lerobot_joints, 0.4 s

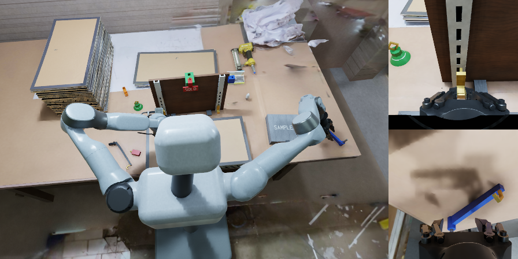R joints 48 29 -139 48 11 -21 -63, 319 -885 39, -35 -65 -67, 88 -48 1, 65. L joints 130 60 -78 -113 -144 -9 -56, 533 94 64, 64 0 -77, -1 -100 -1, 16. Camera -193 -37 1215, 47 -3 -88, -9 -100 -1
{"right_j1.pos": 48.3, "right_j2.pos": 29.3, "right_j3.pos": -138.6, "right_j4.pos": 48.3, "right_j5.pos": 10.8, "right_j6.pos": -20.7, "right_j7.pos": -63.0, "right_grip.pos": 72, "left_j1.pos": 129.7, "left_j2.pos": 60.1, "left_j3.pos": -78.2, "left_j4.pos": -113.4, "left_j5.pos": -143.6, "left_j6.pos": -8.8, "left_j7.pos": -56.0, "left_grip.pos": 18}

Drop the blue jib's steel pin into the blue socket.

{"right_j1.pos": 45.6, "right_j2.pos": 29.7, "right_j3.pos": -137.9, "right_j4.pos": 45.9, "right_j5.pos": 11.5, "right_j6.pos": -20.3, "right_j7.pos": -62.2, "right_grip.pos": 73, "left_j1.pos": 131.0, "left_j2.pos": 60.8, "left_j3.pos": -78.0, "left_j4.pos": -112.5, "left_j5.pos": -143.6, "left_j6.pos": -10.4, "left_j7.pos": -56.3, "left_grip.pos": 0}
